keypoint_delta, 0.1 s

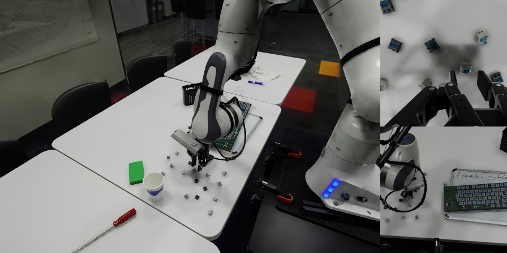R 14 665 605, -13 98 -11, -66 0 75, 34. Camera 689, -1 60 80, 100 2 0

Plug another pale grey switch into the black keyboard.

R501498501500499500500499500
